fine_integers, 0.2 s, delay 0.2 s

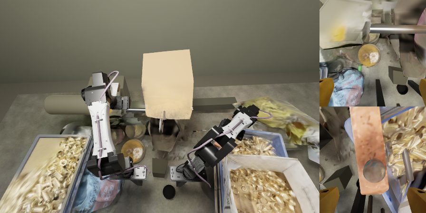R 206 -400 324, 13 -7 -99, -54 -84 -1, 74. L 272 217 495, 44 -1 -90, 2 -100 2, 94. Camera -146 -20 1120, 55 2 -84, 3 -100 -1
20574,-39955,32405,29739,-8714,2273,7421,27221,21700,49478,30465,414,7116,9400

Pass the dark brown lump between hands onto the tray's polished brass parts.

20270,-40240,25980,30144,-9196,-171,7352,27225,21700,49486,30464,414,7121,9400
